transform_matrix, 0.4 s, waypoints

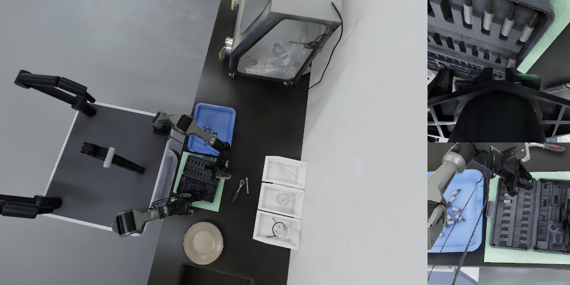R 267 -75 30, 3 35 -94, 100 5 6, 0. L 399 40 51, -10 -63 -77, 97 12 -22, 17. Camera 400 -88 1337, -4 25 -97, 98 20 1
right matrix: -0.070 0.997 0.033 0.267 0.935 0.054 0.350 -0.075 0.347 0.056 -0.936 0.030; gripper: 0.000
left matrix: -0.231 0.968 -0.101 0.399 0.764 0.116 -0.635 0.040 -0.603 -0.223 -0.766 0.051; gripper: 0.017

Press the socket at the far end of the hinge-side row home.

right matrix: -0.056 0.998 0.015 0.264 0.941 0.048 0.336 -0.076 0.335 0.033 -0.942 0.019
left matrix: -0.255 0.958 -0.129 0.399 0.770 0.121 -0.626 0.041 -0.584 -0.259 -0.769 0.031
